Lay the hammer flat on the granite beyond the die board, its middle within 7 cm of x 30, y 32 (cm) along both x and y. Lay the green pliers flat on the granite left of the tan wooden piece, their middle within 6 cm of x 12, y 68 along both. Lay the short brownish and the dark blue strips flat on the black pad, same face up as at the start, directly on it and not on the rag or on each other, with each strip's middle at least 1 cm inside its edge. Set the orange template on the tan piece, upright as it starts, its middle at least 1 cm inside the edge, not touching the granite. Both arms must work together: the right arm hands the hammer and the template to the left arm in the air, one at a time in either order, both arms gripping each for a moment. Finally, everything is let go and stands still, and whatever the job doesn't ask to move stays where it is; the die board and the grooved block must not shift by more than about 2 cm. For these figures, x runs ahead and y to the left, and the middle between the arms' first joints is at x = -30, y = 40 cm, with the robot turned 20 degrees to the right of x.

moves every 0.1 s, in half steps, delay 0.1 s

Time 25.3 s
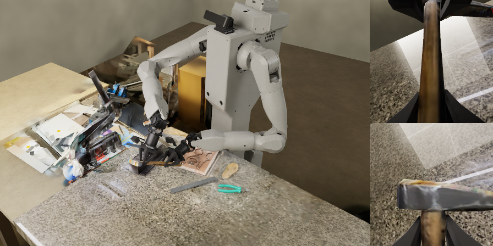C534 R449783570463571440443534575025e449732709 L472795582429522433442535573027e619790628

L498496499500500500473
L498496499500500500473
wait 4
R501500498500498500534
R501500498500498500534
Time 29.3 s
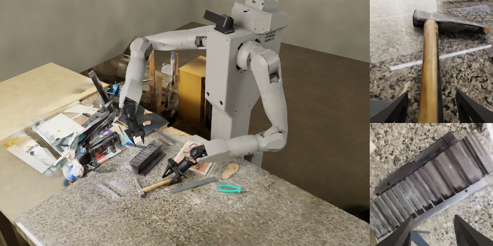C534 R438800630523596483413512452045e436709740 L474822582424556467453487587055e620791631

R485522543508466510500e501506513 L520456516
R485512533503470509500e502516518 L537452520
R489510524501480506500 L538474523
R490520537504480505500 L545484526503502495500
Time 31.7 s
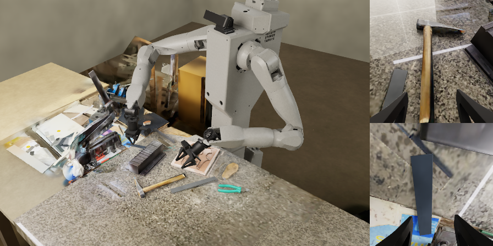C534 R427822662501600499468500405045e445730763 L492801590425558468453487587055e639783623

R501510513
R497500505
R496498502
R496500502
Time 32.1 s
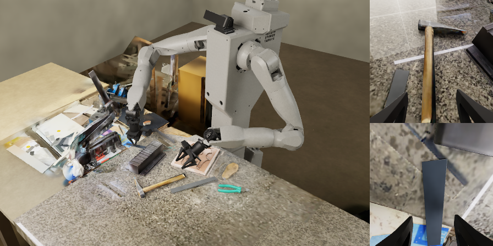C534 R428823663501600500468500405045e445731763 L492800589425558468452486587055e639783623

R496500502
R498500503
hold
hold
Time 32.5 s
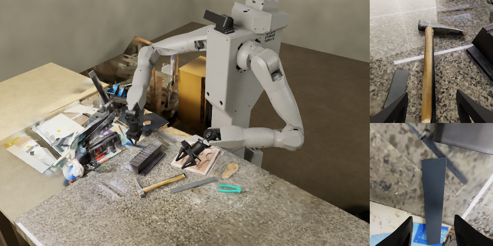C534 R427823664501600500468501405045e445731764 L492800589425558468452486587055e639783622

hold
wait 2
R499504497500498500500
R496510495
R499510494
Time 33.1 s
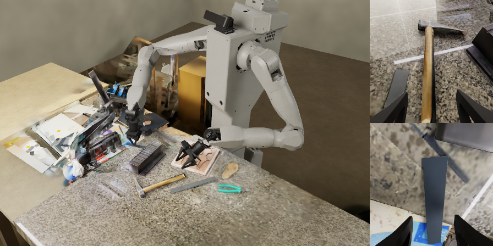C534 R426823664501600500469501405045e445731764 L492800589425558468452486587055e639783622

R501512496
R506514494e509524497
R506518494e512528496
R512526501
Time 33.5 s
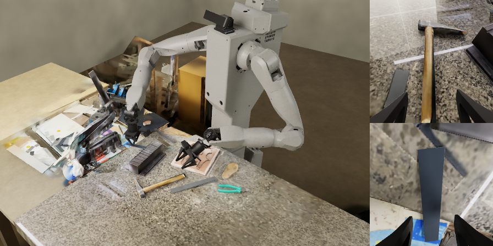C534 R425825663500600500468500405045e446733763 L492800589425558468452486587055e639783622

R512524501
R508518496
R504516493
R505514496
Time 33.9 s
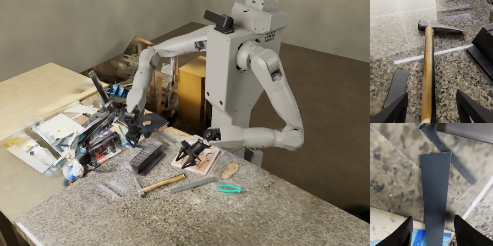C534 R425828664501600500468501405045e447735763 L492800589425558468452486587055e639783622

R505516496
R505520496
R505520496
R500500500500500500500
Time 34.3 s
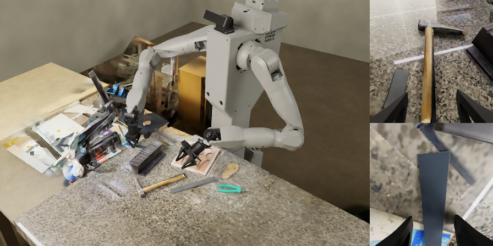C534 R425828664501600501469502405045e447735762 L492800589425558468452486587055e639783622

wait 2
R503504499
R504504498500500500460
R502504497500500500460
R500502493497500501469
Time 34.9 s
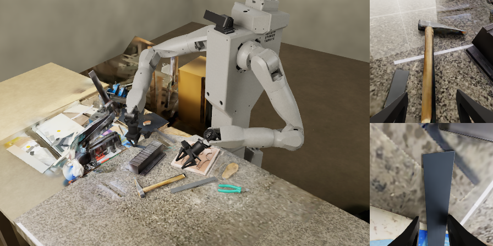C534 R425828664501600502469502405021e447735762 L492800589425558468452486587055e639783622

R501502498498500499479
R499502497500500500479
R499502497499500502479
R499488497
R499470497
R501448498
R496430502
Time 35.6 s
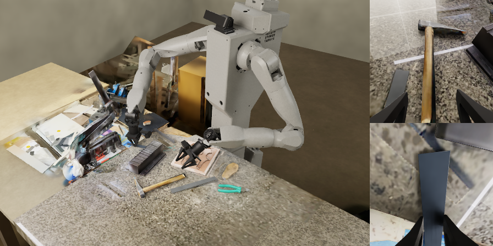C534 R427823664502600502470502405021e446733763 L492800589425558468452486587055e639783622

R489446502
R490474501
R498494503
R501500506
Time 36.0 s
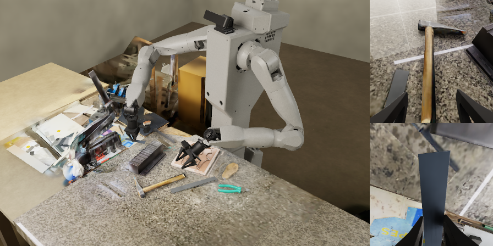C534 R425818663500600500470500405021e445731764 L492800589425558468452486587055e639783622

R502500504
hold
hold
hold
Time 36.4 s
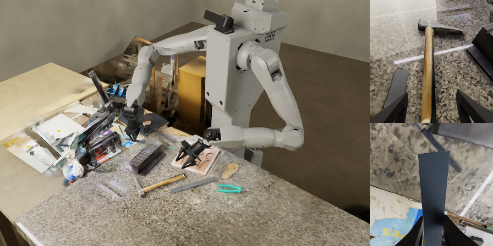C534 R426818664501600501469501405021e446731766 L492800589425558468452486587055e639783622

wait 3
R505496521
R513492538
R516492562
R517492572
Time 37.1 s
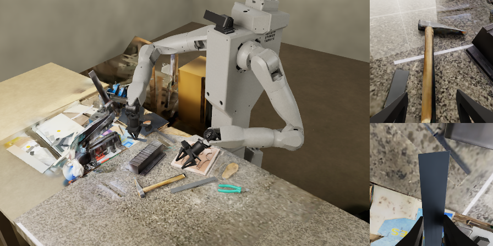C534 R429816671501600501469501405021e447729772 L492800589425558468452486587055e639783622

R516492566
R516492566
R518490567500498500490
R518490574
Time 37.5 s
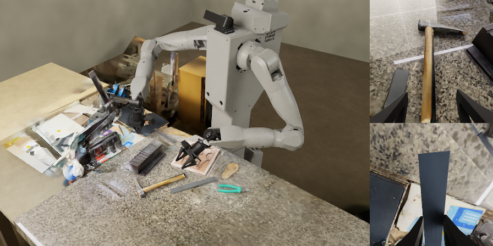C534 R433814682502600501469501405021e449726782 L492800589425558468452486587055e639783622

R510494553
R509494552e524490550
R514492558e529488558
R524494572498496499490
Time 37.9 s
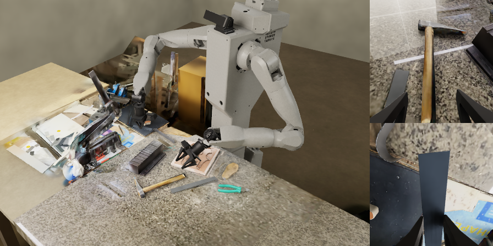C534 R436812694501600500470501405021e454722794 L492800589425558468452486587055e639783622

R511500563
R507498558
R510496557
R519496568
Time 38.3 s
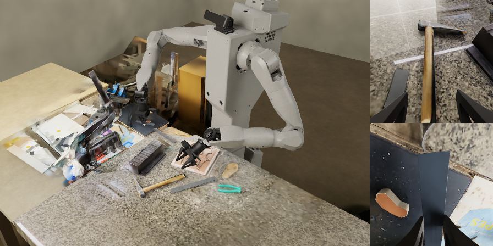C534 R438812704501600500470500404021e459718803 L492800589425558468452486587055e639783622

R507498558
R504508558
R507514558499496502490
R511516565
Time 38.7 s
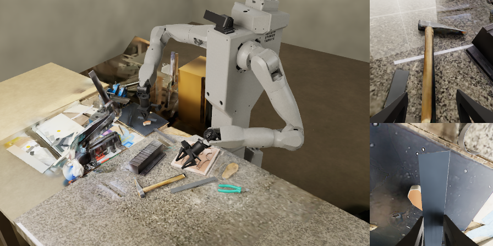C534 R440813715501600499471500404021e464713811 L492800589425558468452486587055e639783622

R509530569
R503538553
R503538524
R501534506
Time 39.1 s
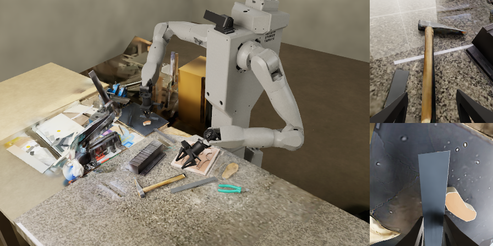C534 R441819727501600501470501404021e467711816 L492800589425558468452486587055e639783622

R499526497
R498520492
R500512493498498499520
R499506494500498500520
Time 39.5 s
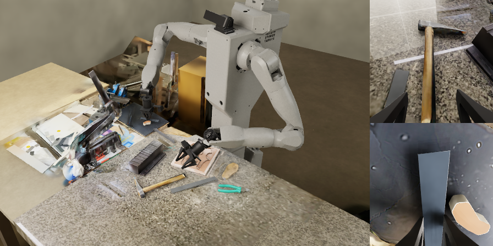C534 R441823727501600501470501405030e467712816 L492800589425558468452486587055e639783622

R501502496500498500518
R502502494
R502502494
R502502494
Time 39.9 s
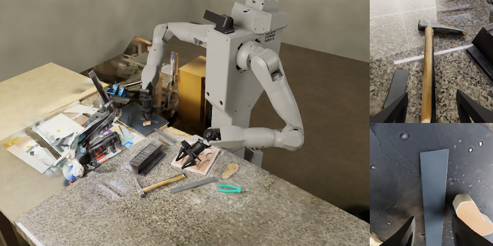C534 R441823727501600501471501404040e467712815 L492800589425558468452486587055e639783622

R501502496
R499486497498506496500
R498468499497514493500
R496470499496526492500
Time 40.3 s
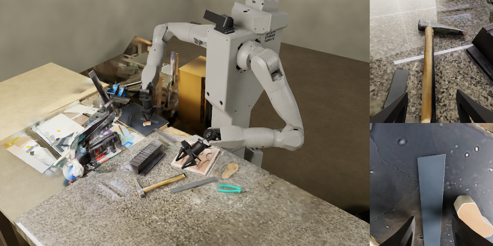C534 R443822726505600500468502405040e467712815 L492800589425558468452486587055e639783622

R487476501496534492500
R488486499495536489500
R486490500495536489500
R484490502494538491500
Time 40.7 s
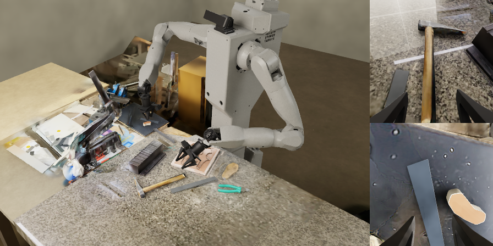C534 R442819724512599494447502416040e468711817 L492800589425558468452486587055e639783622

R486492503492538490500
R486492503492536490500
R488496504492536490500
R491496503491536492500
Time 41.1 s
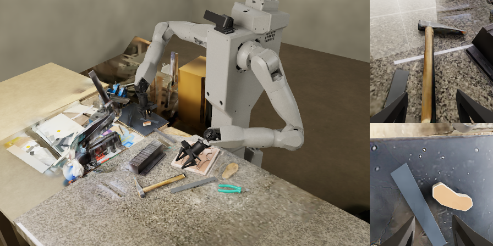C534 R440817722517597483427501432040e469710818 L492800589425558468452486587055e639783622

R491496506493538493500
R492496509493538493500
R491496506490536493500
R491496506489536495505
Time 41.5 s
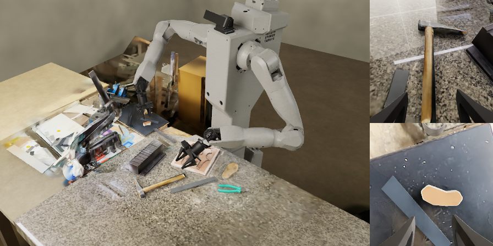C534 R439816721516594472412501453040e470708820 L492800589425558468452486587055e639783622

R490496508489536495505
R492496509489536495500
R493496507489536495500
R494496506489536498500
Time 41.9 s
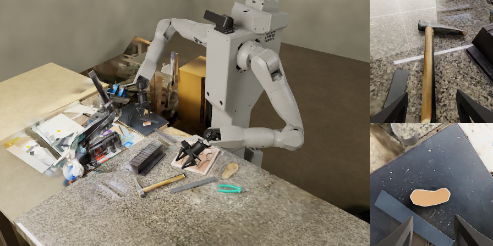C534 R436815720509590458402500481044e473705823 L492800589425558468452486587055e639783622

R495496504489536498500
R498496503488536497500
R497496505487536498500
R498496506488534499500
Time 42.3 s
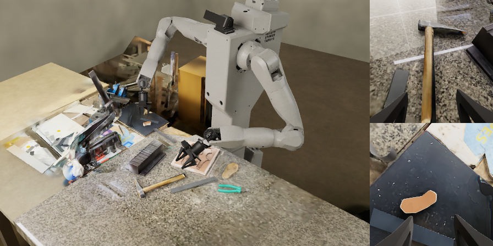C534 R434815720498586450400500504044e475703825 L492800589425558468452486587055e639783622

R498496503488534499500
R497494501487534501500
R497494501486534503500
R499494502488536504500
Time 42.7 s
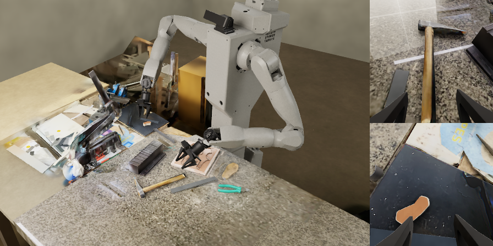C534 R433814719484581444404500529044e477702827 L492800589425558468452486587055e639783622

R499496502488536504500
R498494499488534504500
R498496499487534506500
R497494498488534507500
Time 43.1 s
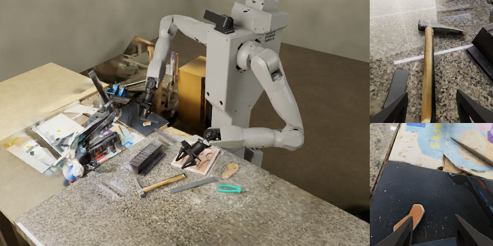C534 R431813719462574444417499555044e478702827 L492800589425558468452486587055e639783622

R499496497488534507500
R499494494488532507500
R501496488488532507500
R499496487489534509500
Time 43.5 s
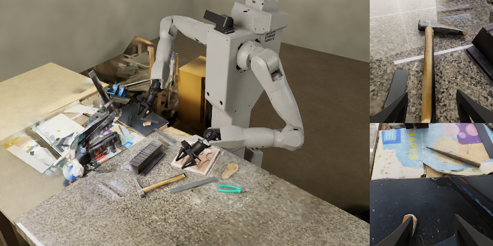C534 R429811720446568450431499572044e478704827 L492800589425558468452486587055e639783622

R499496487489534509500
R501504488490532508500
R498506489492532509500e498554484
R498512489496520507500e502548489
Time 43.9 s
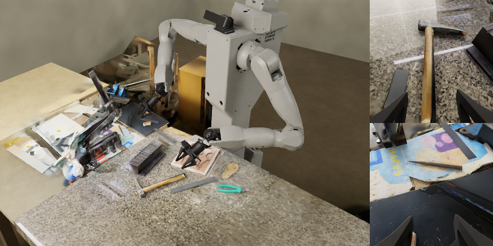C534 R427811718432561459448499586044e476709824 L492800589425558468452486587055e639783622

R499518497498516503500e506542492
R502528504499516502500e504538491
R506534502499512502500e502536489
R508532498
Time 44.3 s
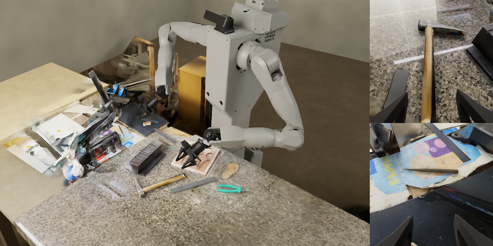C534 R427814717427558465456500590044e476715822 L492800589425558468452486587055e639783622

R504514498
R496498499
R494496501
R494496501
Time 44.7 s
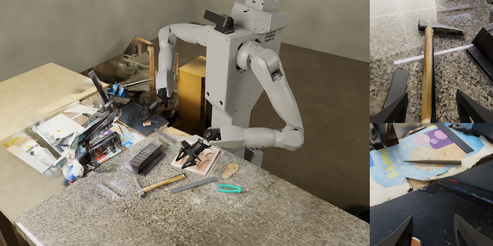C534 R427816717427559465456500590044e475716822 L492800589425558468452486587055e639783622

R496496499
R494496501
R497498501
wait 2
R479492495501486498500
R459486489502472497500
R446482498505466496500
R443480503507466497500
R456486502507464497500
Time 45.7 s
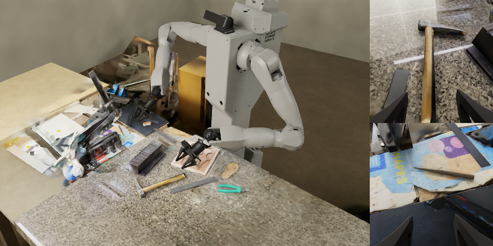C534 R419813713442562447433502574044e475712823 L492800589425558468452486587055e639783622

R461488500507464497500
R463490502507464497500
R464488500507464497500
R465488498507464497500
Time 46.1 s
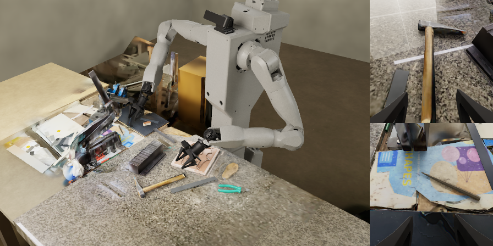C534 R414812712461566435415502553044e475709823 L492800589425558468452486587055e639783622

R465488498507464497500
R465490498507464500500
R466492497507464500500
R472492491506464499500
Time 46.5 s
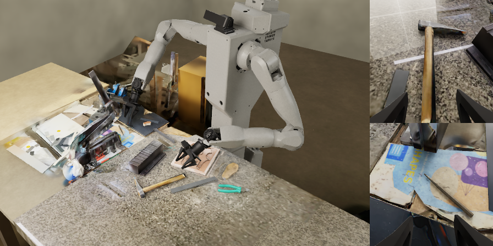C534 R409810713478569431405501531044e473709822 L492800589425558468452486587055e639783622

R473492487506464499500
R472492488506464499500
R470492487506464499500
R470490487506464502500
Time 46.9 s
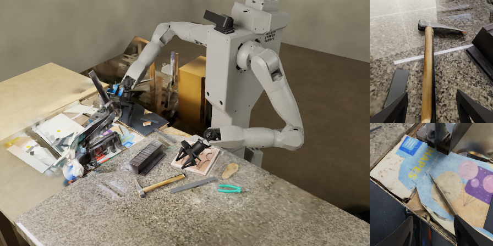C534 R405809712499572431400502504044e469713817 L492800589425558468452486587055e639783622

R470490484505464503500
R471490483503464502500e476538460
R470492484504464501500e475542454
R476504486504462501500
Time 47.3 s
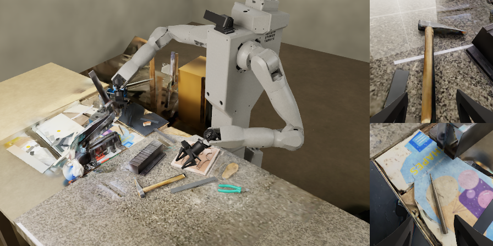C534 R397805710518575437404500473044e463719808 L492800589425558468452486587055e639783622

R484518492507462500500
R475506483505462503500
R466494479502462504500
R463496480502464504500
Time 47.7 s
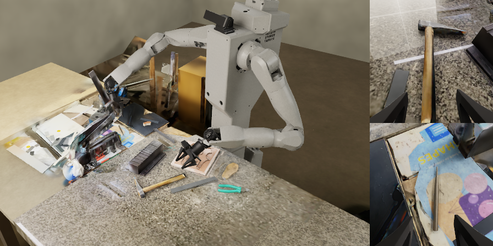C534 R394808711532578447413502450044e459725799 L492800589425558468452486587055e639783622

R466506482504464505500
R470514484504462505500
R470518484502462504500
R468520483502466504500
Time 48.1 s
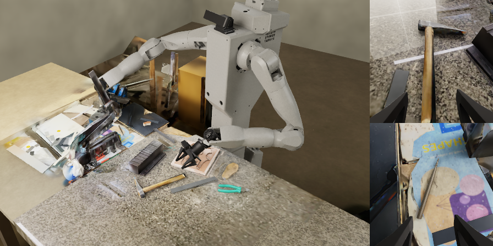C534 R387811711544581461432502427044e452730784 L492800589425558468452486587055e639783622

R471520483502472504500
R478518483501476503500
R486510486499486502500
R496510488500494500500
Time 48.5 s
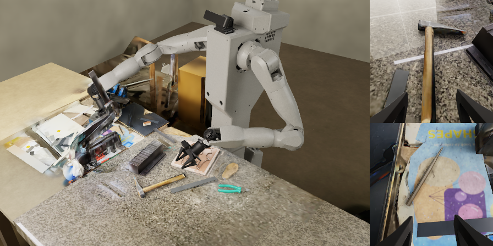C534 R383814709547582468443501418044e449733774 L492800589425558468452486587055e639783622

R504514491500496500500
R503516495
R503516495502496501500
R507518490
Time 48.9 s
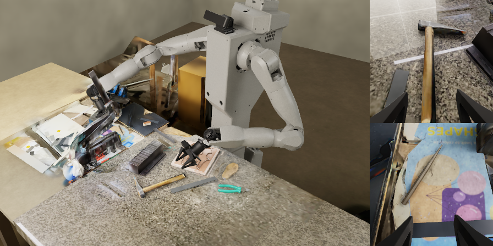C534 R383816709547583469444501417044e449733771 L492800589425558468452486587055e639783622

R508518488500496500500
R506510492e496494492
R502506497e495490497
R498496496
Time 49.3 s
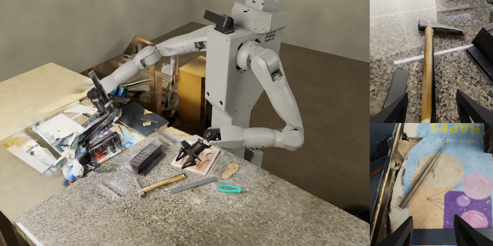C534 R386820709549583472446503416044e448734770 L492800589425558468452486587055e639783622

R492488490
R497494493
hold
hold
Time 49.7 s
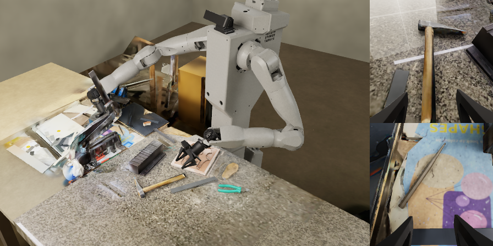C534 R384819708548583471446502416044e448734768 L492800589425558468452486587055e640782621

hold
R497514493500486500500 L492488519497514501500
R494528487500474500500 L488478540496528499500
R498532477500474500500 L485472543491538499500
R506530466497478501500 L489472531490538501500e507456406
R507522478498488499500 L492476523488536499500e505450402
